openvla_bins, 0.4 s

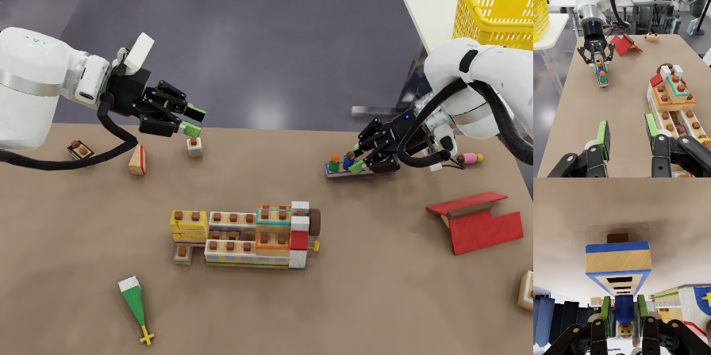R 192 -36 968, -77 47 44, 11 77 -63, 34. L -133 -104 828, 91 34 24, -5 67 -74, 44. Camera 778, 0 -62 -78

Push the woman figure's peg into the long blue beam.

150 116 118 128 128 128 98 128 128 128 128 128 128 128
